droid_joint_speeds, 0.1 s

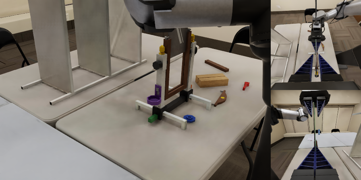R joints -36 -58 30 -92 28 -60 -2, 380 -52 359, 3 100 4, 100 -3 0, 2. L joints -81 53 -27 -93 110 86 118, 382 -6 467, -1 -74 -67, -100 3 -1, 22. Camera -206 912 640, 58 -68 -45, -76 -65 0

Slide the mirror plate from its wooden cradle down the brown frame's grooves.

[0.00, 0.00, 0.00, 0.00, 0.00, 0.00, 0.00, 1.00, 0.00, -0.03, -0.02, -0.01, -0.03, -0.03, -0.02, 0.80]
